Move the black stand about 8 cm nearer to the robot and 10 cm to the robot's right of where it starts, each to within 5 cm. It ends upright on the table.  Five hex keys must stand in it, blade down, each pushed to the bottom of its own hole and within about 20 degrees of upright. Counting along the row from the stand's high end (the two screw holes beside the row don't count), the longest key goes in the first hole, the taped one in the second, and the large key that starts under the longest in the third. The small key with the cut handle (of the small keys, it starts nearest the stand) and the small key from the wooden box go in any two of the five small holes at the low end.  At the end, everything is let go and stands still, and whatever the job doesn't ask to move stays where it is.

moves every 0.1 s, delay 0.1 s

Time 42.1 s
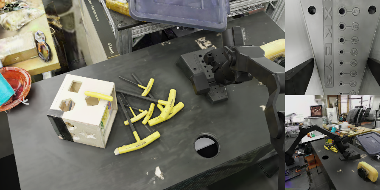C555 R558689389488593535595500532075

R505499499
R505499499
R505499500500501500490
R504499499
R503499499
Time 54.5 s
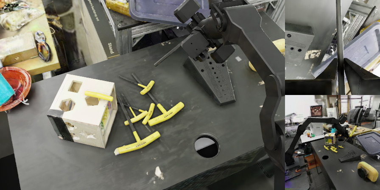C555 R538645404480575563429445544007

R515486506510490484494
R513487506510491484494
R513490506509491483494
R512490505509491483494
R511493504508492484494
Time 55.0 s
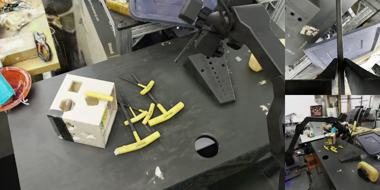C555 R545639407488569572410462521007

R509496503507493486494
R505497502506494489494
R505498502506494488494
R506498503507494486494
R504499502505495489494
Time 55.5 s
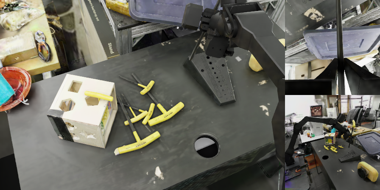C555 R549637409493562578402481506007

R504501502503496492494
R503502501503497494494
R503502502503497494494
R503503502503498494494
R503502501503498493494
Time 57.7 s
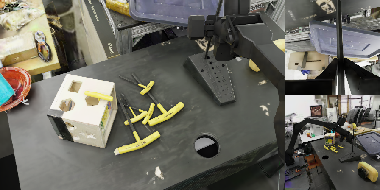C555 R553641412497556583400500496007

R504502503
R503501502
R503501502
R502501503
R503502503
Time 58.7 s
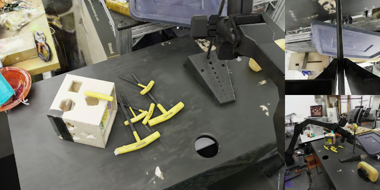C555 R556643414497556583400500496007

R501501503
R501502503
R501503502
R500502501
R500505500
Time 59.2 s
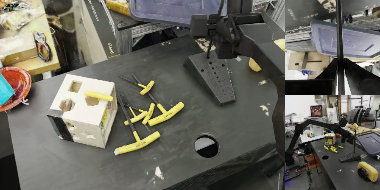C555 R556643415497555583400500496007

R501505500
R502507499
R501508499
R501509499
R501510499
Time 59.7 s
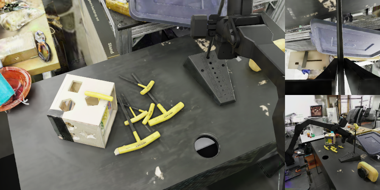C555 R556643415496554584400500496007

R500500500500500500494
R500500500
R499502500
R500502500
R500503500
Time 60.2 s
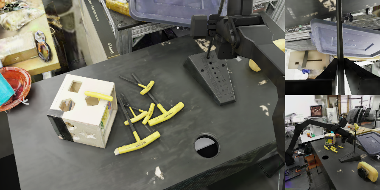C555 R556643415496554584400500496007

R501503499
R501501498
R501502498
R502501499
R501501500
R500502501
R500502501
R500504500
R501504500
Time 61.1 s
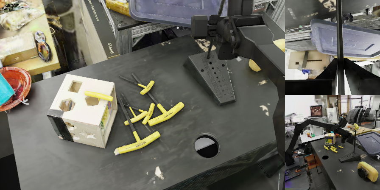C555 R556643415496554584400500496007

R500505500
R499506500
R501508500
R500508499
R500510499
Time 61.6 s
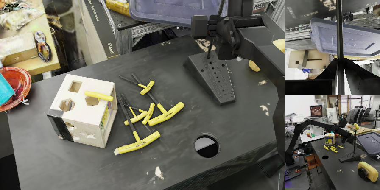C555 R556643416496553585400499496007

R500500500500500500494
R500500500
hold
R500503499
R500503500
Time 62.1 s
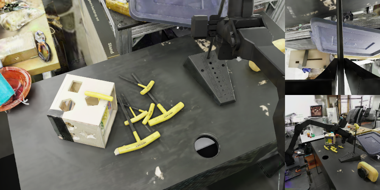C555 R556643416496553585400499496007

R500503500
R500500500
R500500501
R500501502
R498500502
R499501502
R499502501
R500503500
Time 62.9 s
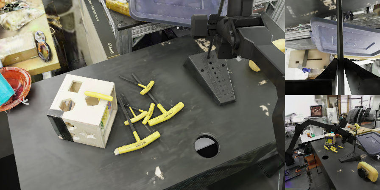C555 R556643416497553585400500496007

R500504500
R500504500
R501505499
R501508499
R500509499
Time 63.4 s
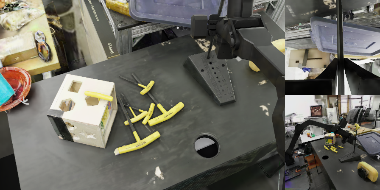C555 R556643416497551586400500496007

R500510500
R500500500500500500494
R500500500
hold
R500502500
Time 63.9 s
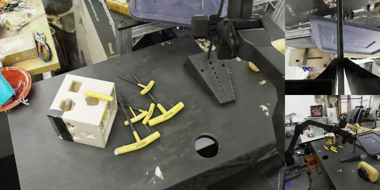C555 R556643417497551586400499496007

R500503500
R499501500
R500497500
R500497498501500500494
R500497496
R500498496503500500494
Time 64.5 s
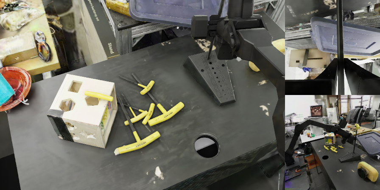C555 R557644416497551586400500497007

R500496496504500500494
R500498498
R500498500
R499496500
R499497500
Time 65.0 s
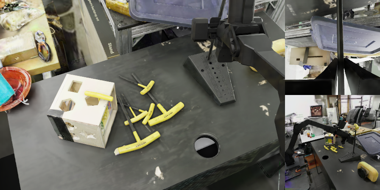C555 R557644415497549587400500496007

R499497500
R500497500
R500497500
hold
R500497500
R500494501
R500495502
R499494503
R501498502
R501498501
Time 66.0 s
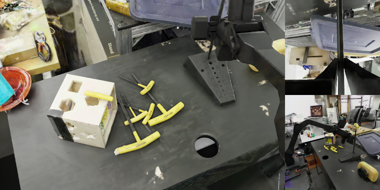C555 R556643415497549587400500496007

hold
R500498500
R500498500
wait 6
R500499501
R500501503
R500501504
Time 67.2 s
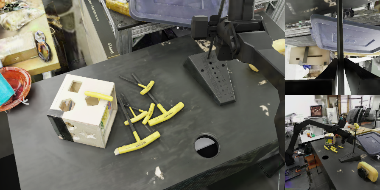C555 R556642416497549587400500496007

R500503503
R500504503
R501503503
R500502502
R501503501
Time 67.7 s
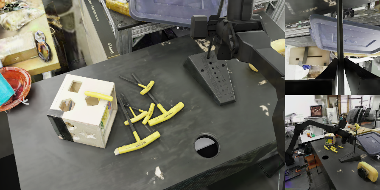C555 R556643417497549587400500496007

R500504500
R500504499
R500505499
R500505499
R501505500
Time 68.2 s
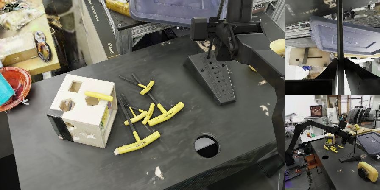C555 R556645417497549587400500496007

R500505500
R500506500
R500505500
R500505500
R500506500
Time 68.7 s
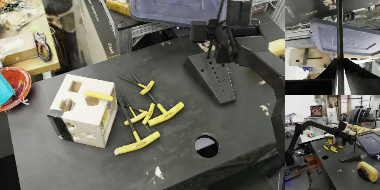C555 R556647417497549587400500496007

R500505500
R500506500
R500505500
R500505500
R500506500
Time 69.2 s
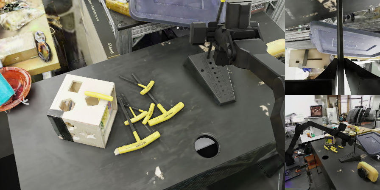C555 R556649417497549587400500496007

R500506500
R500507500
R500505500
R500505500
R500506500
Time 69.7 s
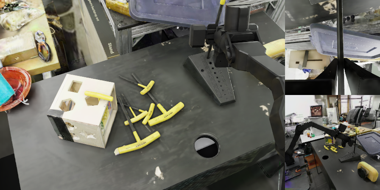C555 R556651417497549587400500496007

R500505500
R500506500
R500506500
R500507500
R501506500
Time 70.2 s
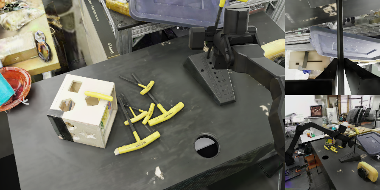C555 R556653417497548587400500496007

R499506499
R500506499
R500500500500500500494
R500500500
R501502500
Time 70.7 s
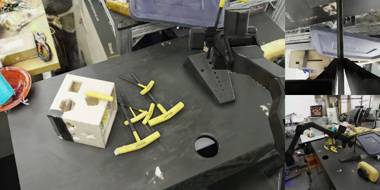C555 R556653417497547588400500496007

R500503500
R500501500500500500516
R500501500500500500516
R500502500499500500514
R500502500
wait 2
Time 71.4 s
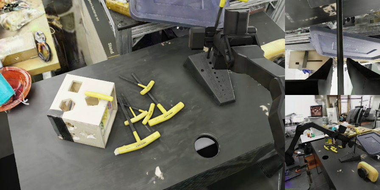C555 R556654417497548588400500496020

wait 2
R501487481
R501474462
R502478472
R500492491
R499502499
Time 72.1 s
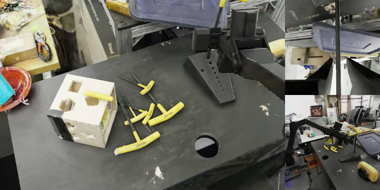C555 R557646408496547588400499496020

hold
hold
hold
R498500499500501501500
R496501499500501503500
R495503498500502505500
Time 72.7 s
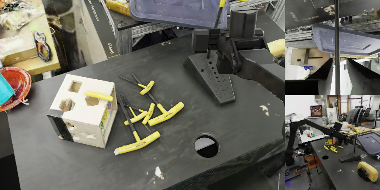C555 R556647407496548588400499496020

R494504497499503507500
R491505496499503508500
R490504496499503509500
R488505495499504511500
R488506494498505512500
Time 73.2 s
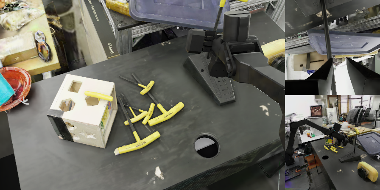C555 R552649406494549587401486502020

R485507493498505514500
R485508493498506515500
R483508492497507516500
R483509491497507516500
R482508490497507517500
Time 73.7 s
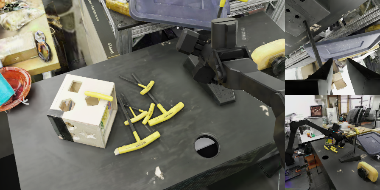C555 R544653402491551586408462513020

R482509490496507518500
R481509489496508519500
R481509488496509519500
R480511487496509520500
R480510486495509520500
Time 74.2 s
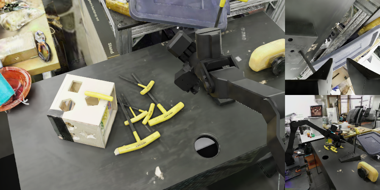C555 R535658396487553584427437529020

R480511485494510521500
R480510484494510521500
R480512483494510521500
R480511483494511521500
R481510483494511521500
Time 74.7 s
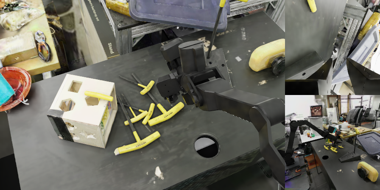C555 R524663388482556581460421546020

R482511483493512521500
R482512481493512521500
R483511481493512521500
R483512480493511520500
R483511480493511520500
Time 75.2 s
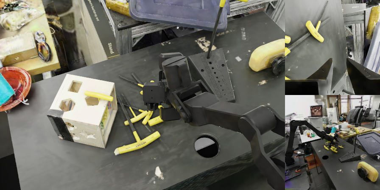C555 R515669378478559578500420560020

R484511480492512520500
R485510480492512519500
R486509481492512519500
R487509481492511519500
R488509481492511518500
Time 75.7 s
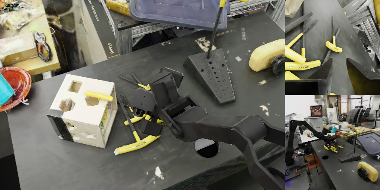C555 R507674368475561575538435566020

R489508481493511517500
R490508481493511517500
R489508481493511516500
R491508483493511515500
R492508484493510514500
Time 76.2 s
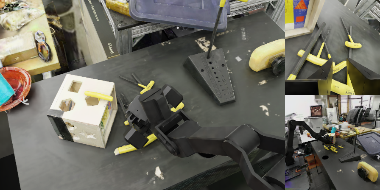C555 R501678359471563572566459563020

R493507484493509513500
R494505485493509513500
R495506486494509512500
R495506487495508511500
R496505488495507509500
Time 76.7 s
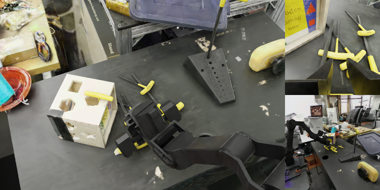C555 R498681351469565570582482554020

R496504489495506508500
R497503491496506508500
R497502492497505507500
R498502493497505505500
R499502495497504504500
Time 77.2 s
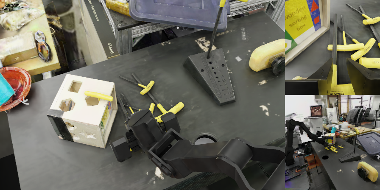C555 R496683346467565568589497546020

R499501496498502503500
R500501498
hold
hold
hold
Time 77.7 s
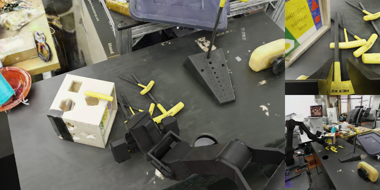C555 R495683345467566568590501543020

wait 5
R499502503
R497506505
R497507507
R497505507500501500500
R497503504
R498502504
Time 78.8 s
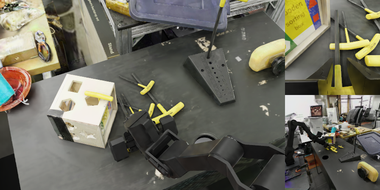C555 R494686347467566568590501543020

R499503505
R498503505
R498503504
R498504503
R498503504
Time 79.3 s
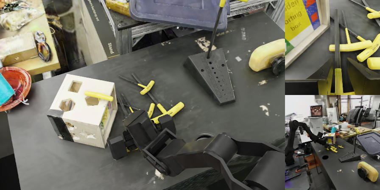C555 R494687349468566568591501542020

R498503504
R498503503
R499503503
R499502503
R498503504
